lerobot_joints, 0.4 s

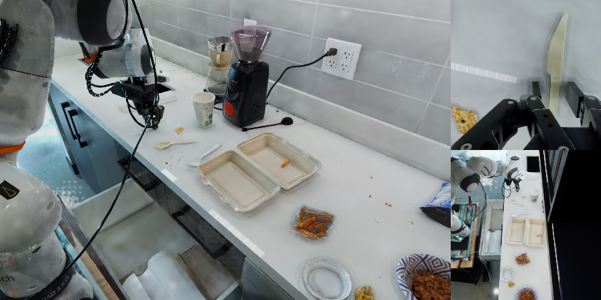R joints 16 31 24 -106 -17 132 37, 503 391 12, -1 -2 -100, -19 98 -2, 35. Camera 32 -481 576, 57 58 -58, 71 -70 0
{"j1.pos": 16.2, "j2.pos": 31.1, "j3.pos": 23.7, "j4.pos": -105.6, "j5.pos": -17.2, "j6.pos": 132.5, "j7.pos": 37.2, "grip.pos": 40}

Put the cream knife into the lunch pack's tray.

{"j1.pos": 15.9, "j2.pos": 30.5, "j3.pos": 23.7, "j4.pos": -107.7, "j5.pos": -17.4, "j6.pos": 135.2, "j7.pos": 37.5, "grip.pos": 40}
